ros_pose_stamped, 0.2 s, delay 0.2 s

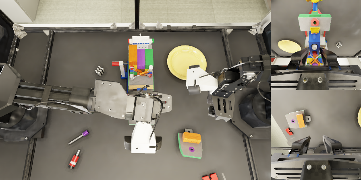R -4 -239 140, -22 4 -97, 95 -21 -23, 42. L 21 -11 176, 35 -1 -94, 2 100 -1, 32. Camera -119 9 684, 32 0 -95, -1 -100 -1
right_pose: {position: {x: -0.0043, y: -0.2395, z: 0.1399}, orientation: {x: -0.775, y: -0.622, z: 0.074, w: 0.088}}
right_gripper: {position: 0.0416}
left_pose: {position: {x: 0.0209, y: -0.0108, z: 0.1757}, orientation: {x: 0.008, y: 0.984, z: -0.005, w: 0.176}}
left_gripper: {position: 0.0316}

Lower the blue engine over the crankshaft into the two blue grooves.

right_pose: {position: {x: -0.0043, y: -0.2394, z: 0.1399}, orientation: {x: -0.775, y: -0.622, z: 0.074, w: 0.088}}
right_gripper: {position: 0.0419}
left_pose: {position: {x: 0.0209, y: -0.0099, z: 0.1672}, orientation: {x: 0.002, y: 0.984, z: -0.004, w: 0.176}}
left_gripper: {position: 0.0000}
